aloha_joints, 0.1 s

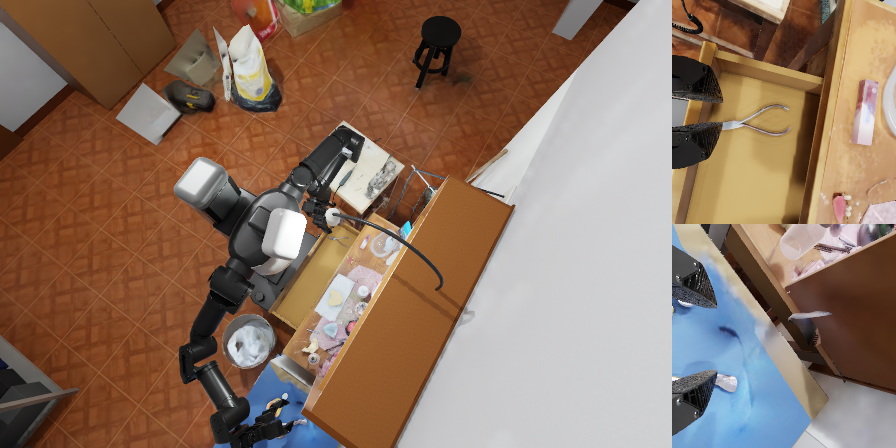R joints 10 -53 -29 -88 2 23 82, 388 -547 215, 39 40 -83, 73 -68 2, 62. L joints 105 99 24 -155 81 -20 75, 130 242 142, 34 8 -94, 13 -99 -4, 19. Camera 394 -177 1705, -16 28 -95, 87 49 0
[1.827, 1.723, 0.415, -2.697, 1.412, -0.350, 1.308, 0.20, 0.167, -0.921, -0.503, -1.528, 0.027, 0.405, 1.433, 0.67]

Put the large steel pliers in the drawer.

[1.991, 1.761, 0.342, -2.642, 1.172, -0.459, 1.368, 0.04, -0.105, -1.058, -0.197, -1.257, 0.060, 0.253, 1.469, 0.63]
